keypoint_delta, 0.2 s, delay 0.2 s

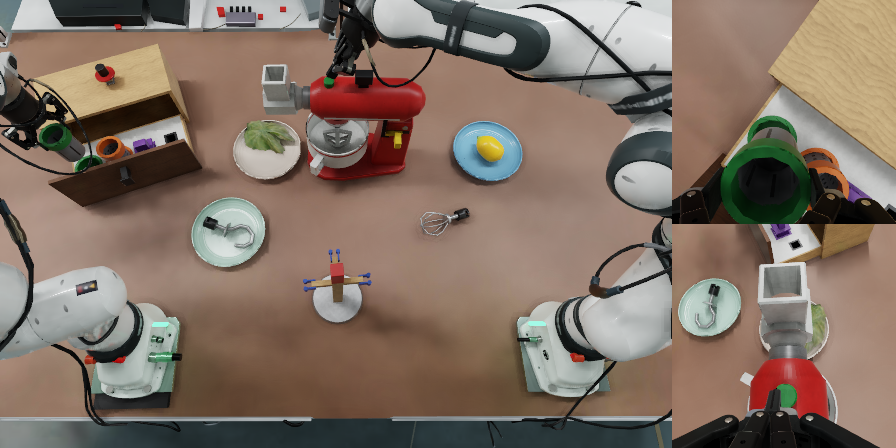R -12 697 616, -44 90 -3, 2 4 100, 0. L -718 870 569, 0 100 2, 55 -1 83, 71. Camera 1058, -1 93 36, 100 1 0

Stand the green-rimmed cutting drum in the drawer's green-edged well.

R503493503505504509505503509 L501547498478500461522498529
